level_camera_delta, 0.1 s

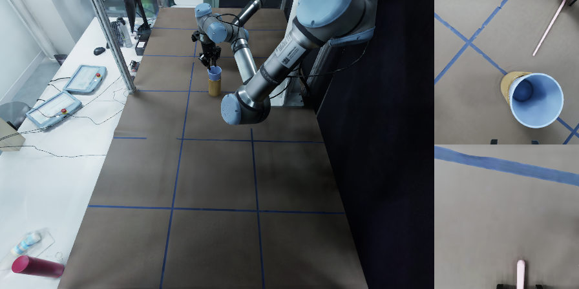R -57 1018 1422, 3 97 -22, 99 0 15, 36. L -31 780 1082, 10 99 8, 78 -12 61, 37. Camera 1032, 0 82 57, 100 0 0

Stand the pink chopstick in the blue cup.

R500500500500500500496 L500500500500500500499
